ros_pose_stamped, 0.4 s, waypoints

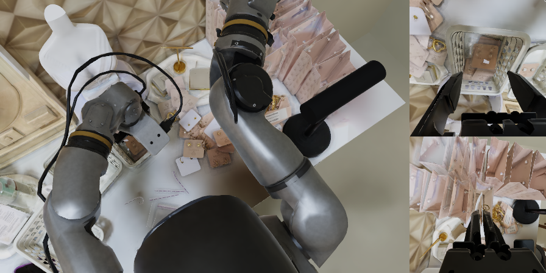R 347 -319 215, 8 -49 -87, -99 -16 -1, 5. L 348 5 96, 13 4 -99, -30 95 0, 67. Camera 49 6 743, 29 -18 -94, -54 -84 0
right_pose: {position: {x: 0.3468, y: -0.3194, z: 0.2152}, orientation: {x: 0.736, y: -0.628, z: 0.196, w: 0.163}}
right_gripper: {position: 0.0047}
left_pose: {position: {x: 0.3484, y: 0.0045, z: 0.0958}, orientation: {x: -0.153, y: 0.986, z: 0.010, w: 0.066}}
left_gripper: {position: 0.0668}

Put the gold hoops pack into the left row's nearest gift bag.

right_pose: {position: {x: 0.3418, y: -0.3330, z: 0.2150}, orientation: {x: 0.716, y: -0.645, z: 0.194, w: 0.184}}
right_gripper: {position: 0.0000}
left_pose: {position: {x: 0.3487, y: 0.0069, z: 0.0935}, orientation: {x: -0.156, y: 0.986, z: 0.013, w: 0.064}}
left_gripper: {position: 0.0681}
